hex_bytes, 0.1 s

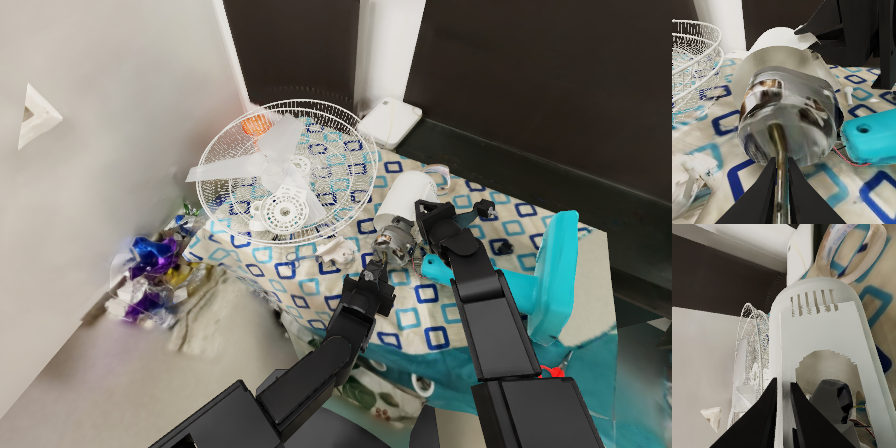R 180 537 355, -25 38 89, 39 88 -26, 9. L 96 596 242, 44 27 86, 89 -6 -44, 9. Base. Camera 655, 0 87 50, 100 0 0

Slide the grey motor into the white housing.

800800800800800800FFF8087FD819800800800FFF800800800
